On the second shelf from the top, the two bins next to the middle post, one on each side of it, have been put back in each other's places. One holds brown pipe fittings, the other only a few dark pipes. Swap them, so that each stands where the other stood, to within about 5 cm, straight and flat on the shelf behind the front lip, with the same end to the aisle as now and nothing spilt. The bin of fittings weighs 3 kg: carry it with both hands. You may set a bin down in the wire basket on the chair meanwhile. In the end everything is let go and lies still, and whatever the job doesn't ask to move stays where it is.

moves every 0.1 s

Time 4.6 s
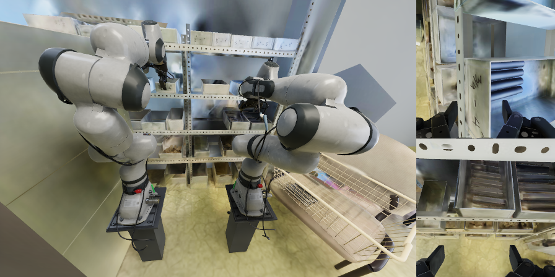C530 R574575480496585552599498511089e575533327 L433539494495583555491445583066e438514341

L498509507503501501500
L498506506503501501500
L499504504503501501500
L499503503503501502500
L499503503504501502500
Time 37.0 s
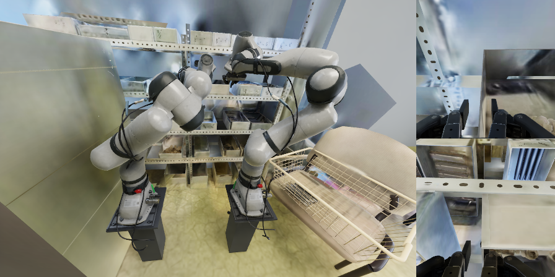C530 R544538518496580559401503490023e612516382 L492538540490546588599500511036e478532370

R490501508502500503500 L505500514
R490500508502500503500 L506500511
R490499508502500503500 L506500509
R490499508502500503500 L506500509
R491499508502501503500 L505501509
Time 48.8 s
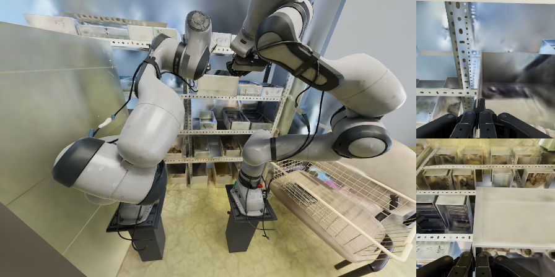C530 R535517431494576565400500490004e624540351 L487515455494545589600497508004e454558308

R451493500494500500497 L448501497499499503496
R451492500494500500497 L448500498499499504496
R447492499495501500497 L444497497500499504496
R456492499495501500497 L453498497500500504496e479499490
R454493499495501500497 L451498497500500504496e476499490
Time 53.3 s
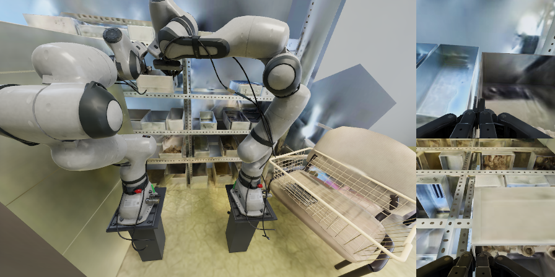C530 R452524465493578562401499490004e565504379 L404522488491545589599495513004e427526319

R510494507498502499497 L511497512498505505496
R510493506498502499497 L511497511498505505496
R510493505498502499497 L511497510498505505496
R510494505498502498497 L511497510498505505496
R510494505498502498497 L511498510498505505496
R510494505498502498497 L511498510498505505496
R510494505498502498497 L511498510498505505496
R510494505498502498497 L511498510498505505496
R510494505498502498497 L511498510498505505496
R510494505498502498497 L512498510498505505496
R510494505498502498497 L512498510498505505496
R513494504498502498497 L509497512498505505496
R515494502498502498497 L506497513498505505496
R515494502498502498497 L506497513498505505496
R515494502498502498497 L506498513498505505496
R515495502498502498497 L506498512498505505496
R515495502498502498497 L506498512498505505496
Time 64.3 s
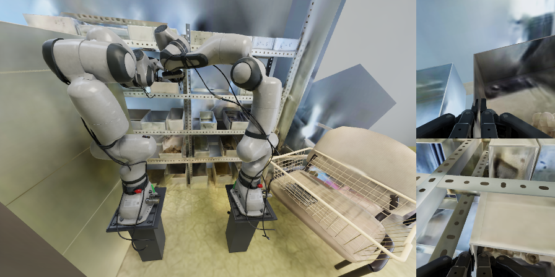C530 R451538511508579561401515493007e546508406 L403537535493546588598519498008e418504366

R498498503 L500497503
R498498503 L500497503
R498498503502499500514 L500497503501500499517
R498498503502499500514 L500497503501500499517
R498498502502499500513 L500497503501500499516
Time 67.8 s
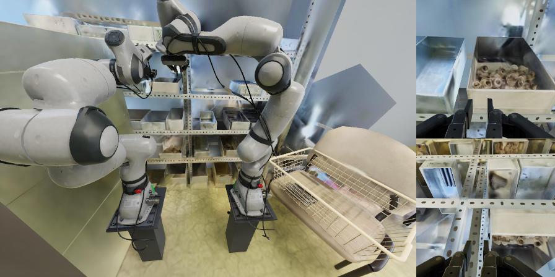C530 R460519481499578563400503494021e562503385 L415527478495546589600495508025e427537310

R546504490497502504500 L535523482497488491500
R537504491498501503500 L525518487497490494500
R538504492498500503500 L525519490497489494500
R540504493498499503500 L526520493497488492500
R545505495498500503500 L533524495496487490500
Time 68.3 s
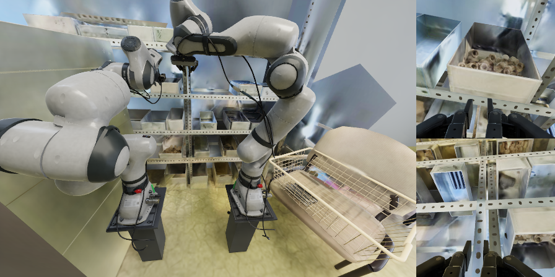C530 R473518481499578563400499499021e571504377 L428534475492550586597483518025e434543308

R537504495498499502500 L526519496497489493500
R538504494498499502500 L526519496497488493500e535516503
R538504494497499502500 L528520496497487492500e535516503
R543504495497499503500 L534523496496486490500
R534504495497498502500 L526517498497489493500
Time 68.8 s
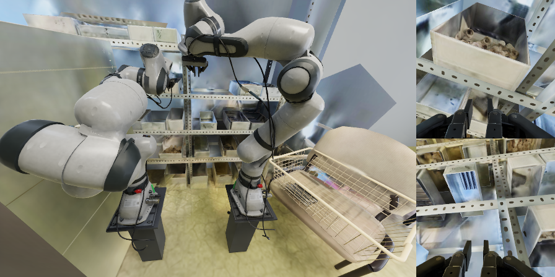C530 R488518482500578563400497503021e578506371 L440542474489555583591472530025e440546308

R536503495498498502500 L528516498497489493500
R537504494498499503500 L531517499497488492500
R541504495498499503500 L538520499496487490500
R533504495498498503500 L530515500497489493500
R535504495498498503500 L531516500497489493500
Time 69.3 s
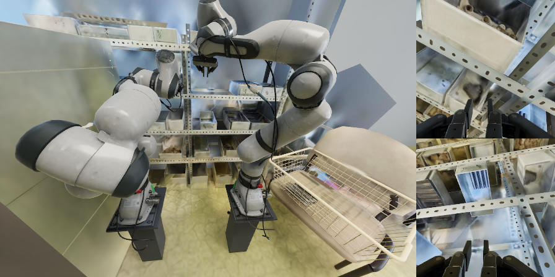C530 R500518482500578563400496505021e585508365 L451549473488559580584463540025e444548308

R537504495498499503500 L533517501497488492500
R541504496497499503500 L539521500496487490500
R532503496498498502500 L531516502497489493500
R534503496498499502500 L532518502497489493500e531510512
R536503495498499503500 L534520503496489492500
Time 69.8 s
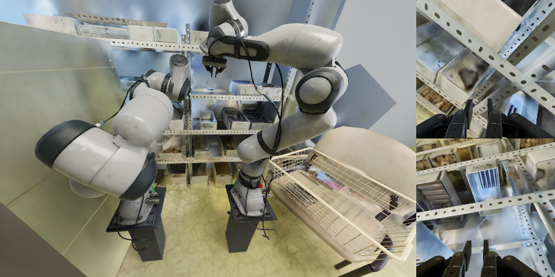C530 R513518483500578562401493509021e591512360 L464556472487563576573454550025e450550310

R542503496498500503500 L539523503496487490500
R534503496498499502500 L531518503497489493500
R535503496498499502500 L533519504497489493500
R537503496498499502500 L535521504496489492500
R543503497498500502500 L541525504495488490500
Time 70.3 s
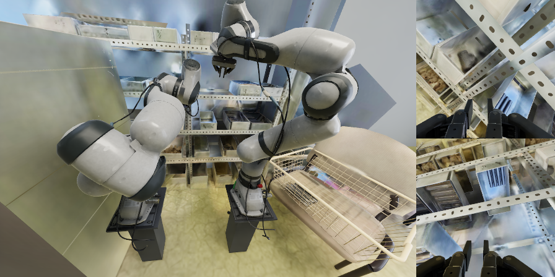C530 R526518483499579562401490512021e596516356 L476563471486567573561448560025e455552312

R535503497 L533521505496490493500
R538503496499499501500 L534523508496490492500
R541503496499499501500 L535527511495489491500
R546503497499500501500 L539531512495488489500
R552502498499501502500 L539534517494487488500
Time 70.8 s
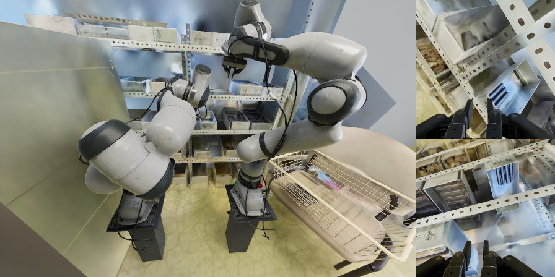C530 R540518484498579562402486514021e600519352 L488571471487571569546442568025e461553315

R554502498 L538536520494487488500
R554503498499501502500 L536537523494487487500
R553503498 L533538527494487487500
R553503498499501502500 L531539531494488487500
R553503498499501502500 L530540534495488487500
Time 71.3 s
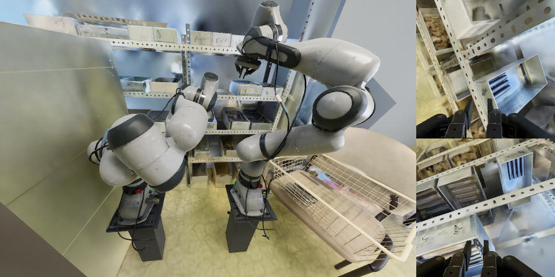C530 R559517486497579562403482518021e604524348 L498583477489576564525440576025e469553322

R539504496 L523529528496491490500
R539504496499500501500 L521529531497492490500
R538504496 L521529532497492490500
R540504497498500500500 L521531533498492489500
R538503497498499501500e513510498 L519530532498492490500
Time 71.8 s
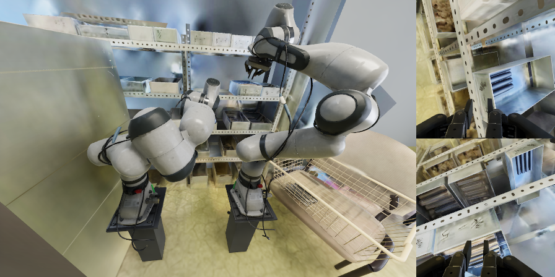C530 R573518487496578562405479521021e606527346 L503592485491579560508440580025e475552331

R527502496e512509500 L515522526498495493500
R523501496 L514518522498496494500
R518500495498498500500 L514516520498497494500
R517500495 L514516519499497494500
R516500495498498500500e514507505 L513517519499497495500e511499520
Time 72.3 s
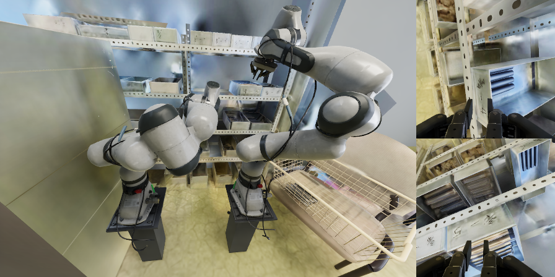C530 R580519488496578563405477523021e609529346 L506597490493581559500441581025e479551336

R515499495498498500500e515507506 L511516518499497496500
R514499495498497500500 L510515518499497496500
R512499495498497500500 L510514518499498497500
R512498495497498500500 L510514517499498497500
R511498494497498500500 L509512516499498497500
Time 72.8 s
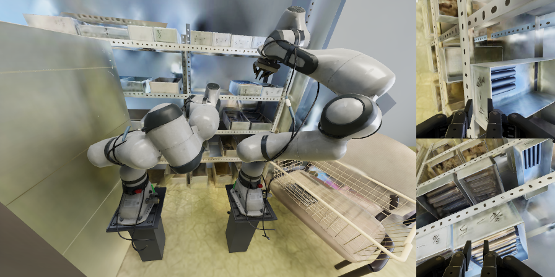C530 R584519488496578563406476523021e611531346 L507600492494581558496442581025e481551339

R508498494497498500500e511504507 L508510514
R506498495497497500500e511504507 L508509512
R504499495498497500500 L507508511
R504499495498497500500 L507508510
R504499494498498500500 L506507509
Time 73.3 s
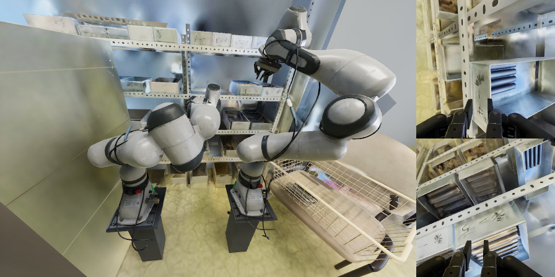C530 R585519488495578562406476523021e613532347 L509602494495582557493442581025e482551341

R503499495 L504504507
R502499497 L502501504
hold
hold
L500500498
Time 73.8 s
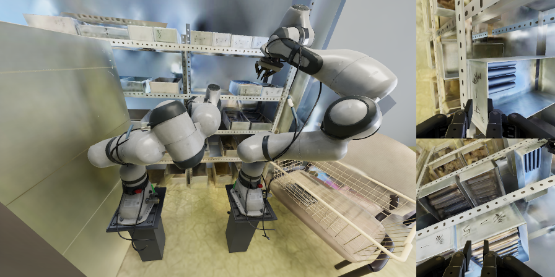C530 R586518486494579561405476522021e614532348 L510602496496582557493443582025e482550343

L499500498
L499500498
L499500498
L499500498
L499500498
L499500498
L498500498
L497500499
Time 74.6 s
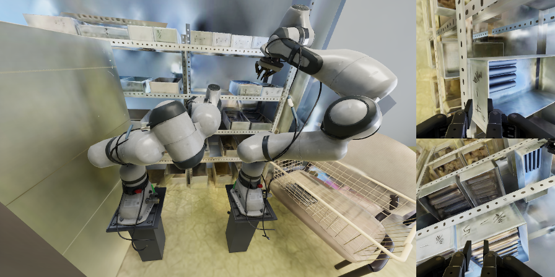C530 R586518486494579561405477521021e614532348 L510603496496582557493443582025e482550343

L497500499
L497500499
L497500499
L497500500
L498499500
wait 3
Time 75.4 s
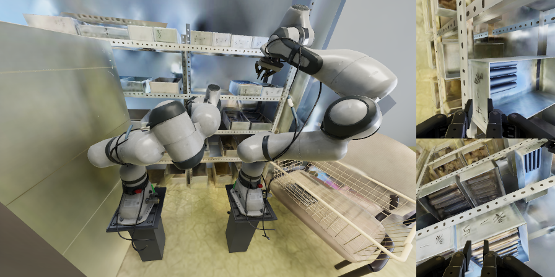C530 R586518486494579561405477521021e614532348 L509603496496582557493443582025e482550343

L499507506501500501540
L499514511501500501540
L499515511501500501538
L500519514500500500529
L501519516500500500520
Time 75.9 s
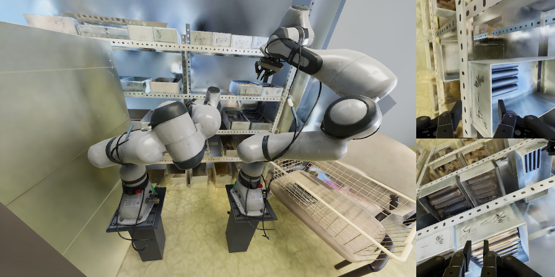C530 R586518487494579561405477521021e614532348 L509606497495582558493442581054e483551344

L502518517500500500511
L503515515
L505513514
L507511513
L508510514
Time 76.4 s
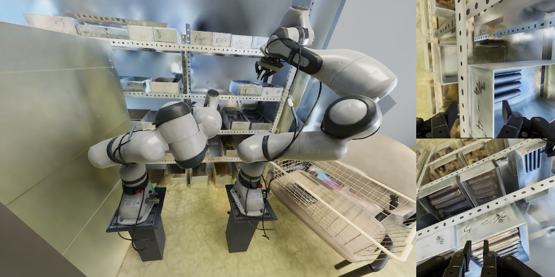C530 R586518486495579561405477522021e614532348 L507611500494582558492442581066e485552346

L508511514
L507511514
L507510514
L507507512
L508505510
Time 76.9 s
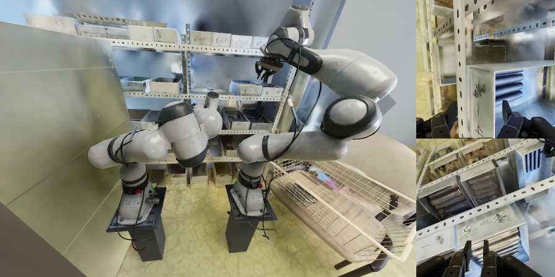C530 R586518486495579561405477522021e614532347 L507613502494582558492442581066e486552348

L508503509
L508503508
L507503508
L507503508
L506503508
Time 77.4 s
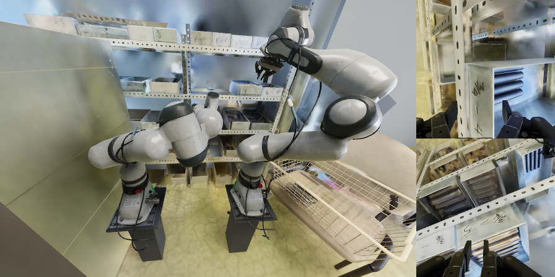C530 R586518486495579561405477522021e614532347 L509614503495582557493442581066e486553349

L504502506
L502501503
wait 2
L500499498
L500499498
L500499498
L500499498
L500499498
L500499498
L499499498
L499499498
L499499498
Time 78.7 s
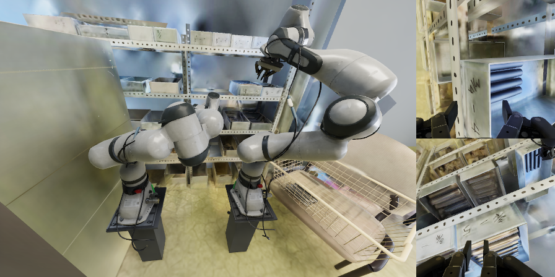C530 R586518487495579561405477522021e614532347 L510614504495582558494442581066e487553351

L498499499
L498499499
L498499499
L498500499500500499460
L498500499500500500460
L498500499500500500460
L499500499500500500460
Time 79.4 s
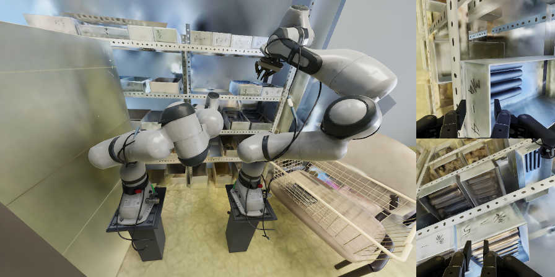C530 R586518487495579561405477522021e614532347 L509614504495582558493442581039e487553351

L500500499500500500460
L500500500500500500466
L500502499499500500474
L500502499499500500474
L500502499499500500474
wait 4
L500492499
L500483499
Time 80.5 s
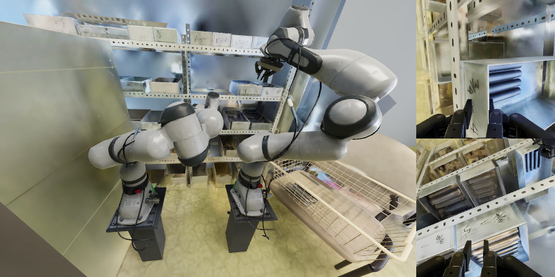C530 R586518487495579561405477522021e614532347 L509614504495582557493442581026e487553350

L500473499
L501464501
L502464504502501500475
L503466506504501500477
L505469507504501500477
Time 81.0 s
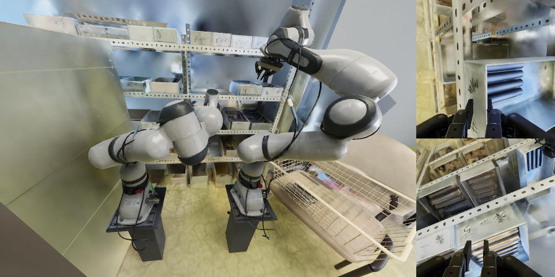C530 R586518487495579561405477522021e614532347 L508612502495584554492446584023e486552350

L506471507504501501478
L506471507505501501490
L506471507505501501490
L506473507504501500490
L504480506504500500490
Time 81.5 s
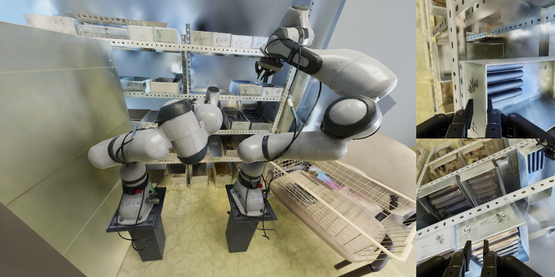C530 R586518487495579561405477522021e614532347 L509607502495583556494444583023e485551350

L502489506
L499498505
L498502504
L498503504
L498503504
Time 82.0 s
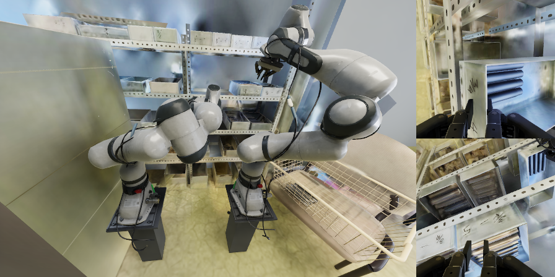C530 R586518487495579561405477522021e614532347 L510604503496582557493443582023e485550350

L498503504
L498503504
L499501504
L500500503
L501498503
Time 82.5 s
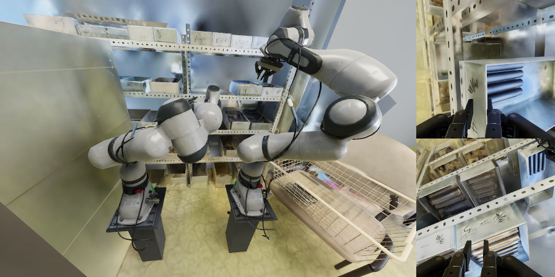C530 R586518487495579561405477522021e614532347 L509605503495582557493443582023e485550350

L501498502
L501498501
hold
hold
hold
